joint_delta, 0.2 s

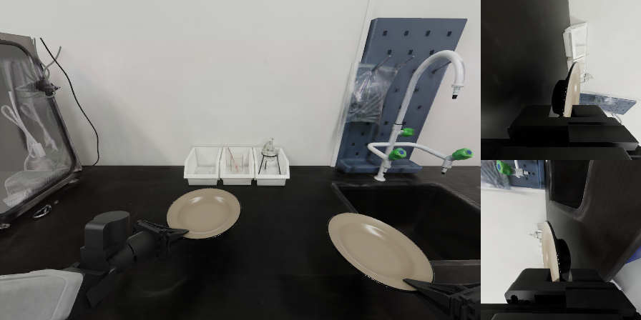R joints -33 76 26 20 -43 70, 332 -350 104, 91 22 -36, -36 -6 -93, 5. L joints -7 103 51 30 15 -82, 473 157 103, 86 -37 -35, 31 -18 93, 5. Camera 91 14 512, 90 -1 -44, -1 -100 1

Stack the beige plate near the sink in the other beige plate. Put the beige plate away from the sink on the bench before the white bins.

R500500500500500500495 L456578592475453495495
